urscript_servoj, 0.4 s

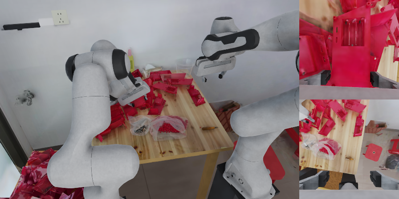R joints 0 -37 0 -158 -1 119 45, 331 -308 313, -2 -1 -100, -1 -100 1, 78. L joints -13 45 -12 -99 -32 141 60, 588 -8 53, -15 -44 -88, -16 -87 46, 76. Camera -414 284 887, 74 -27 -62, -34 -94 0
servoj([-0.0068, -0.6513, -0.0011, -2.7515, -0.0112, 2.0801, 0.7934]) # right
rq_move(0) # right
servoj([-0.2226, 0.7914, -0.2097, -1.7204, -0.5501, 2.4539, 1.0479]) # left
rq_move(5) # left

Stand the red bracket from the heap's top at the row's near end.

servoj([-0.2212, 0.8090, -0.2173, -1.7091, -0.5587, 2.4597, 1.0562]) # left
rq_move(20) # left
